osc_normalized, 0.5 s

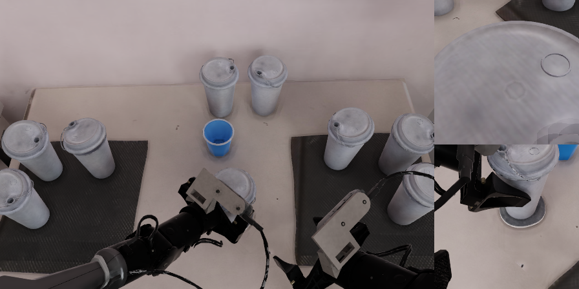R 196 -132 203, 56 51 -65, 67 -74 0, 92. L 317 -19 104, 58 -56 -59, -69 -72 0, 93. Camera -2 -14 848, 52 2 -86, -1 -100 -3

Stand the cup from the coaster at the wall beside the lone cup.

[0.000, 0.000, 0.000, 0.000, 0.000, 0.000, -0.99, 0.004, 0.000, 0.004, -0.005, 0.005, 0.005, -1.00]
